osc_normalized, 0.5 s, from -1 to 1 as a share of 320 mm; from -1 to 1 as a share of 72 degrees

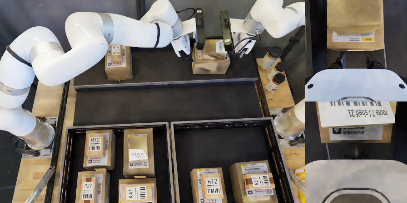R 282 -309 166, 0 12 -99, 100 -7 -1, 0. L 293 -120 158, -4 -45 -89, -100 7 1, 46. Camera -321 50 988, 43 0 -90, -4 -100 -2

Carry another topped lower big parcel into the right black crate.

[0.005, 0.026, 0.027, 0.005, -0.007, 0.000, 1.00, -0.014, -0.027, 0.030, -0.007, -0.006, 0.001, -0.03]
